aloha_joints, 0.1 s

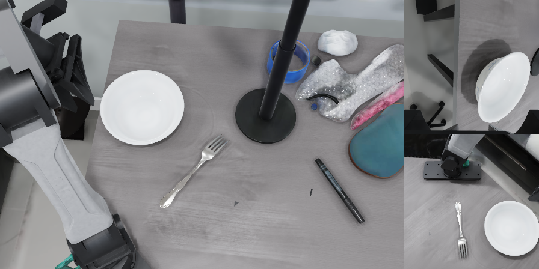R joints 76 117 88 -81 28 34, 119 244 77, 39 -42 -82, 62 -54 57, 43. Camera 35 -182 791, 27 30 -92, 75 -66 0
[1.335, 2.045, 1.528, -1.421, 0.495, 0.597, 0.58]

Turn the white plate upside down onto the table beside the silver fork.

[1.335, 2.054, 1.564, -1.428, 0.557, 0.582, 0.58]
